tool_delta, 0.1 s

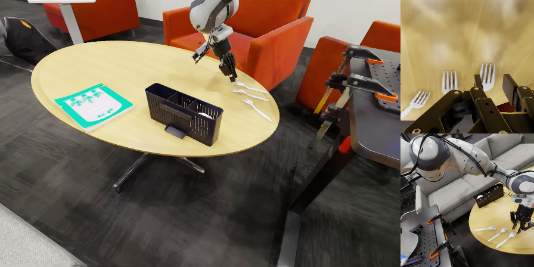R 160 418 778, 48 86 -19, 37 -1 93, 32. Camera 453, 2 70 71, 100 -3 0

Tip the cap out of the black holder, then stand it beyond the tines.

R468487451487505476541
